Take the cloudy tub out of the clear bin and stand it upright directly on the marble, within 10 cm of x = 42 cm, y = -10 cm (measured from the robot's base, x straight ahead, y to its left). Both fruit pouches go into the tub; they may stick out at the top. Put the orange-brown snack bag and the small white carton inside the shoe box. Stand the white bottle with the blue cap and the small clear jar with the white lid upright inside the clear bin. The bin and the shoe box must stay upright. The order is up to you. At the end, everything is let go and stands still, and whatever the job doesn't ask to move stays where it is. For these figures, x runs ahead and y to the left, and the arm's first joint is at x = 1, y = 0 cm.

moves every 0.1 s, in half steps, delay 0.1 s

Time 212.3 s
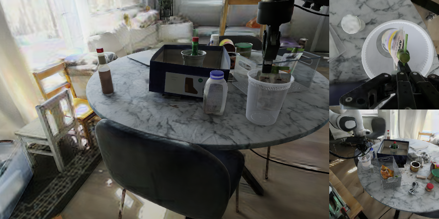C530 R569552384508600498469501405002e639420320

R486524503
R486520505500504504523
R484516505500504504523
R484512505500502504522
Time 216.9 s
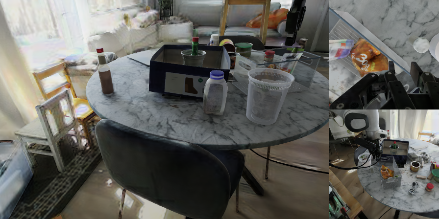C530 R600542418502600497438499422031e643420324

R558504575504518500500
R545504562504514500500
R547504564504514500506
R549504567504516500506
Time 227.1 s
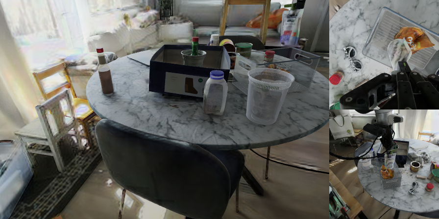C530 R613519440507600506421509440002e644420326

R468488422504478504497
R466488420504478504497
R464490418506476504497
R458490412506474504497
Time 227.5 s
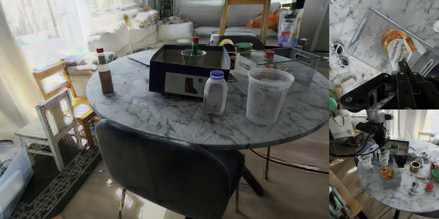C530 R607518430505600508427509432002e647419318

R468490428504478504497
R466490424504478504497
R466490422504476504497
R458490414506474504497
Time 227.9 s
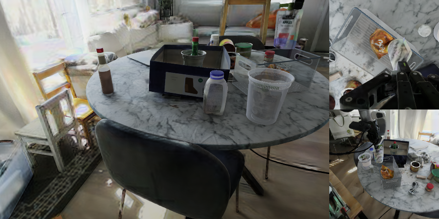C530 R600517420503599510434509426002e651419310

R468492428504478504497
R466490424504478504497
R464490422504478506497
R456492416504474506497
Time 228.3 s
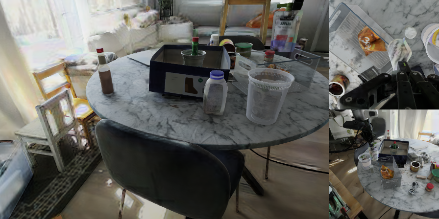C530 R594516410501599512441510420002e654420304

R463492430504480506497
R462494426502480506497
R460496422502480508497
R462498426500482508497
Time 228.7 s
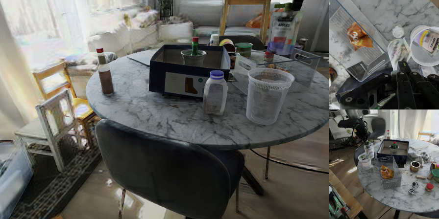C530 R588516401500599514450512415002e658421299

R460502426500486508497
R461504430500492508497
R465514436498496508497
R467524438498500506497
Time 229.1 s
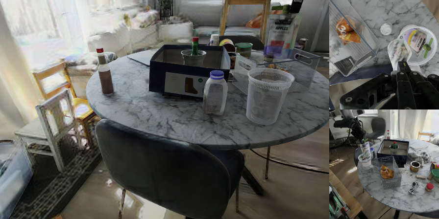C530 R582516392498599515456513411002e661422296

R476536455498500506497
R486544469498502506497
R493564480496502506497
R495580486496502506497
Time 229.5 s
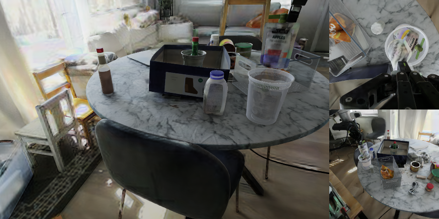C530 R579521387498599516457513411002e661422295

R495568490496502506497
R494574492496502504497
R492570494496504504497
R492566496496504504497
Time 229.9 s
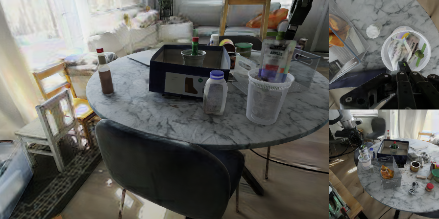C530 R579532386497599516457513411002e659421297

R494560496
R494552498
R496544498
R496536498
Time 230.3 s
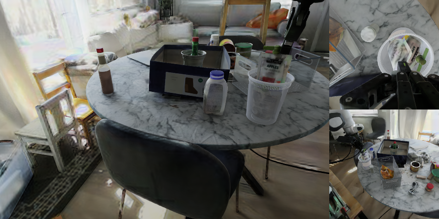C530 R579540386496599515456512411002e655420301

R498526500
R498522500
R500520500
R500522500
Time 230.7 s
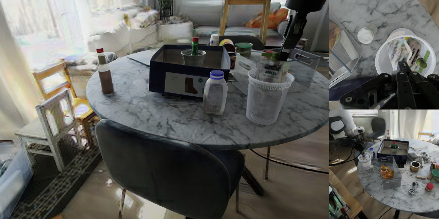C530 R578544385496599514456511411002e653419304

R500518500
R500518500
R500516502
R502512502498502500523
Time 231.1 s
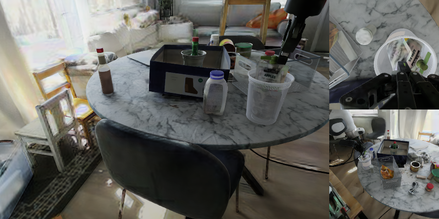C530 R578546385496599514456511411002e652419305

R502510502498502500523
R502506502500502500522
R502506502500502500513
R504506500500502500505
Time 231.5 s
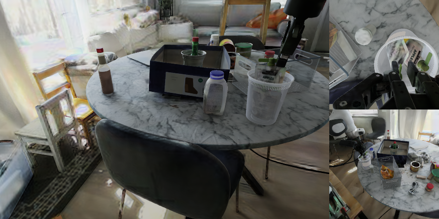C530 R578547385495599514456511411023e651419306

R504506500
R504506500
R502504500
hold
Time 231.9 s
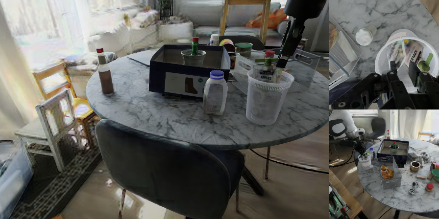C530 R578547385496599514456511411026e651419306

hold
hold
hold
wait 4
R502456504
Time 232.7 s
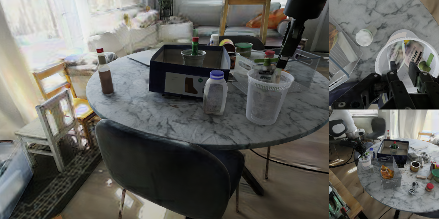C530 R579547386496599514455511411026e651419306

R505414510
R515408527498514500507
R526416539494528500507
R539444554492540500511
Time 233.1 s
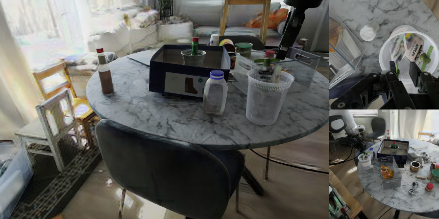C530 R578540388495599515452511413030e653420303

R545470562490548499506
R547486568488550499512
R544494572486552499507
R540498574486552497512
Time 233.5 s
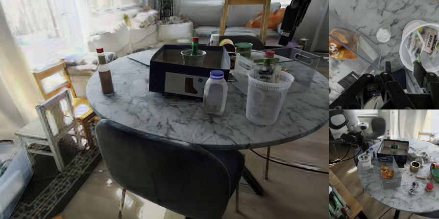C530 R584535397496599515433508426043e653420303

R538498576486552497506
R536498578486552497512
R538498578486552497507
R538498578486552499512
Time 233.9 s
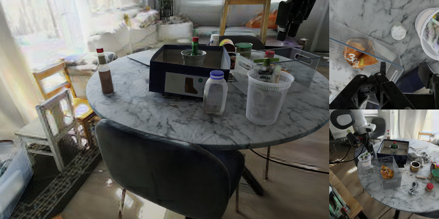C530 R590535408498599512416505446057e648419309

R538498578486552499506
R538498578486552499512
R538498578484552499507
R536502574484552499513
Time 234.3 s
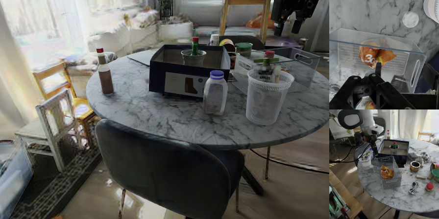C530 R595535419499600509405501470068e645419317

R535506570484552499509
R531514564486552497513
R529520558486552497507
R525538551488540497508
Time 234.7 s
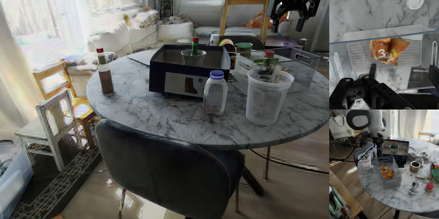C530 R600537429499600505400499495083e642420325

R524546543488528497500
R522550539490518497500
R514536533494510498500
R509532526496506498500
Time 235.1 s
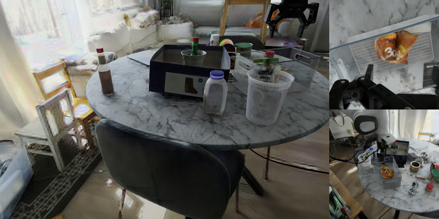C530 R603544434500600501400499510088e639422333

R505528522
R505526518
R505522516
R507516514
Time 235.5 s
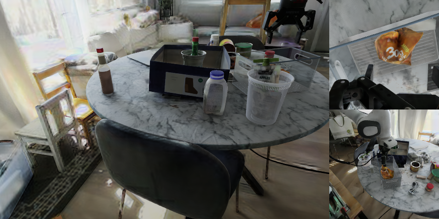C530 R604549436500600500401500511088e638423337

R505512514
R505512512
R505512512
R505512512
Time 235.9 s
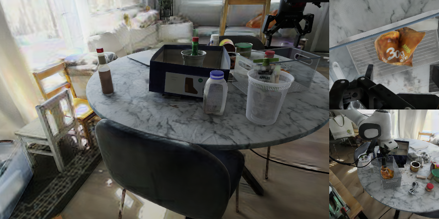C530 R604551436500600500401500511088e637424339

R505512510
R505508510
R506504508
R506500508
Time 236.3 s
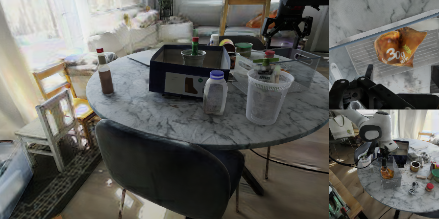C530 R604553436500600500401500512088e636425340

R506498508
R506496508
R506496508
R506496508
R504498506
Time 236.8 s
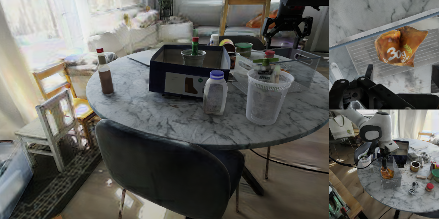C530 R604553437500600500401500512088e636425341

hold
hold
hold
R498500496
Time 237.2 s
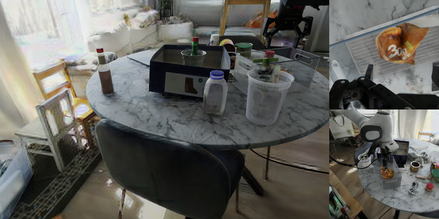C530 R605553438500600501401500513088e636425341

R500498496
R502498496
R502498496
R502498496
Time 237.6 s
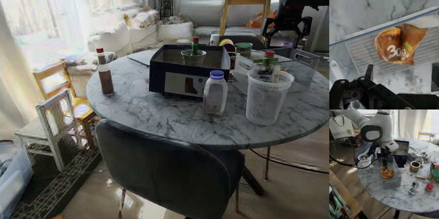C530 R604553438500600500401500512088e636425341

hold
hold
hold
R502528500
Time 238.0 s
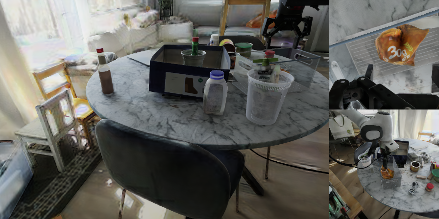C530 R604553438500600500401501512088e636425342

R502558500
R500578500
R500598504
R498608506
R496584504506500504500
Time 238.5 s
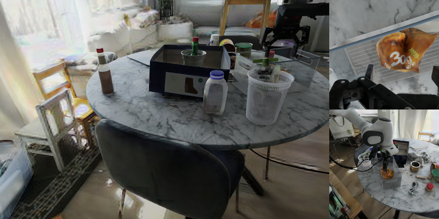C530 R605562437502600498401502511088e634428346

R496576504506500504500
R494568504506500504500
R494556504506500504500
R494550504506502504500
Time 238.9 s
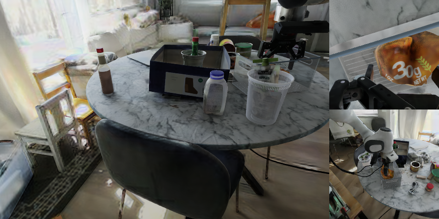C530 R605573437502600497401502511088e631432353

R492538504506502504500
R492528504506502504500
R492516504506500504460
R490510505506500504460
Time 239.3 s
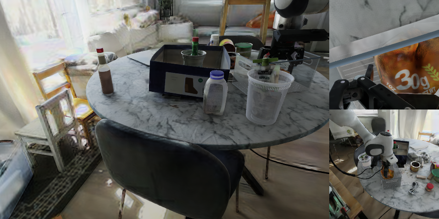C530 R606579437502600497401502511086e630434356

R490506505506500504460
R490504505506500504460
R490504505506500504460
R490504505506502504460
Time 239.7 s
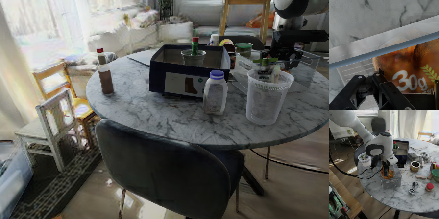C530 R606579437502600498401502511053e630434356

R494506502506502502460
R498506498504502502460
R500508496502502500460
R502508494500502500460
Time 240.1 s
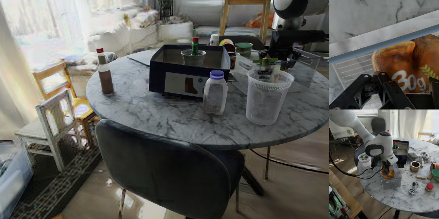C530 R604579438500600500401500511046e630434356

R502506494
R502506494
R502506494
R502504494
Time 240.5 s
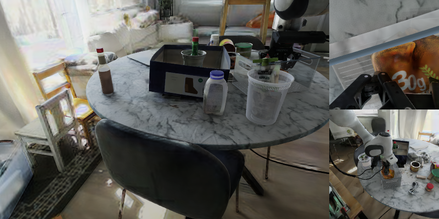C530 R604579438500600501401500511046e630434356

R502464494
R502424494
R502384494
R502346494
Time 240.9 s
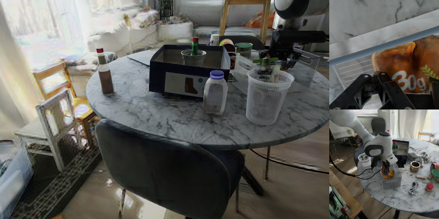C530 R604578438500600500401500512046e631433355

R502324496
R506356496
R510358497
R512360497
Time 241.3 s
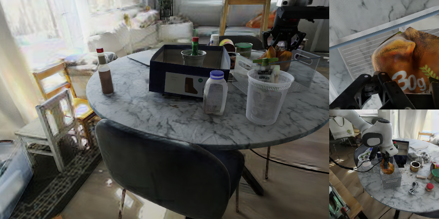C530 R603560438498600500401498513046e635427345

R514350499
R516376501500498494490
R518408503500498494490
R518444501500498494490
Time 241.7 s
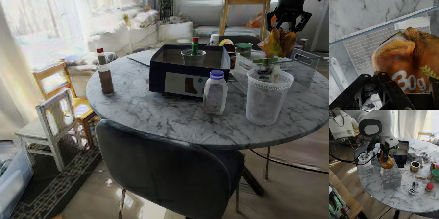C530 R602545437497600500401497512046e638423337

R520464501498498492490
R518472501498498492490
R518472503498498492490
R514472503
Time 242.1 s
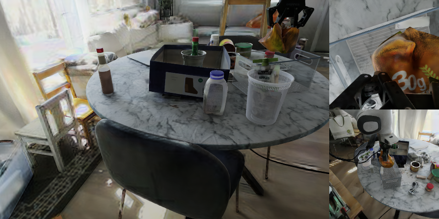C530 R603543437498600500401498512046e639423335

R506476502
R500484500
R496492498
R496500498
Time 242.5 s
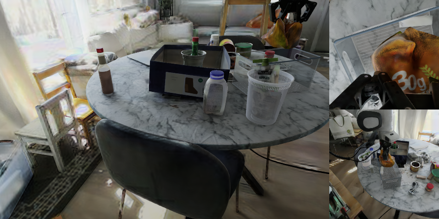C530 R605539438500600500401500511045e639422334

R498504498
R500506500
R502504500
R502504500
R502504500
R500504500
R500504500
R500504500
R500504500
R474490497500502502490
R446476495500504502490
R428464492500506502490
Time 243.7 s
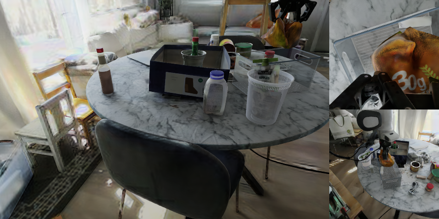C530 R604539437501600500401501512045e639422334

R408466491500508500490
R400472493500510500490
R398482493500510500490
R426492498500508500490
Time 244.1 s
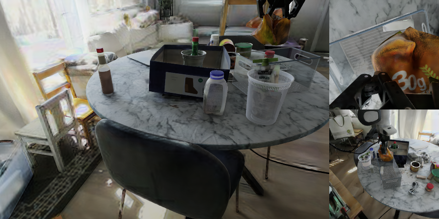C530 R591535435500600500401500515045e637422334

R428498502498508500490
R424500504498508500490
R410498503498510500490
R426498504498508500490
